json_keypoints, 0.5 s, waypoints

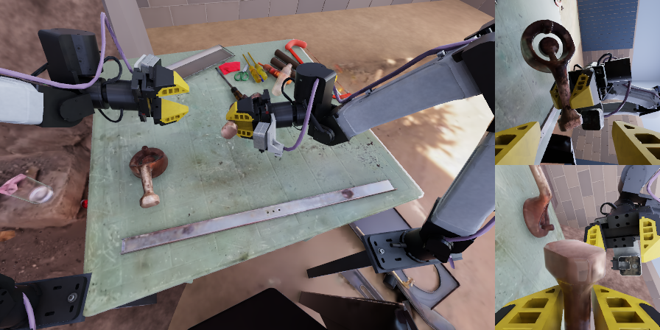R 297 -13 138, 5 99 -14, 19 12 97, 21. L 330 89 178, 6 -98 -20, -8 -20 98, 55. Camera -35 17 481, 52 -12 -85, -14 -99 6
{"right": {"points": [290.6, -131.4, 154.3, 293.3, -15.2, 118.1, 301.1, -10.2, 157.9]}, "left": {"points": [322.7, 206.1, 201.3, 327.3, 81.1, 214.5, 333.1, 96.2, 141.0]}}

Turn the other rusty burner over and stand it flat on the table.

{"right": {"points": [291.6, -119.8, 176.0, 292.5, -0.5, 160.0, 293.3, 0.5, 180.0]}, "left": {"points": [328.0, 186.3, 182.7, 329.3, 63.8, 211.4, 329.1, 69.4, 136.1]}}
